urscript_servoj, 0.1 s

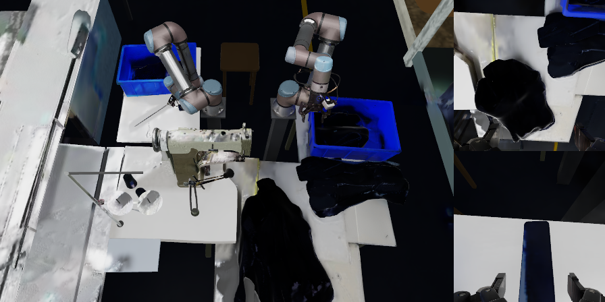R joints -53 -33 146 -193 -105 -57, -172 -440 -9, -3 29 -96, 100 10 -1, 75. L joints 72 -127 111 -102 -82 -14, 372 287 653, 49 -1 -87, 2 100 0, 88. Camera 1272 -132 2087, -45 0 -89, -2 100 1
servoj([-0.9315, -0.5793, 2.5447, -3.3740, -1.8318, -0.9906]) # right
rq_move(38) # right
servoj([1.2545, -2.2100, 1.9360, -1.7816, -1.4319, -0.2504]) # left
rq_move(0) # left

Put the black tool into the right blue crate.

servoj([-0.9439, -0.5183, 2.5323, -3.4260, -1.8338, -1.0033]) # right
rq_move(153) # right
